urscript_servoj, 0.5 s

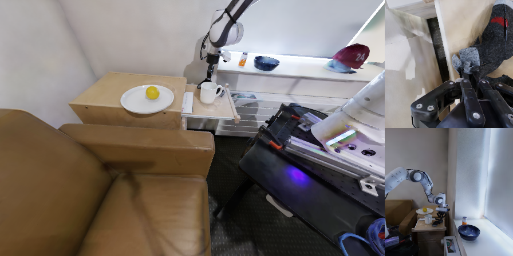R joints -14 48 7 -99 -7 146 -36, 653 -79 55, -1 3 -100, -52 85 3, 11. Camera 160 571 421, 48 -51 -72, -69 -72 6
servoj([-0.2512, 0.8337, 0.1290, -1.7295, -0.1209, 2.5458, -0.6334])
rq_move(222)

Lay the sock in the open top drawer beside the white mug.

servoj([-0.2271, 0.8584, 0.1071, -1.7095, -0.1434, 2.5566, -0.6265])
rq_move(254)
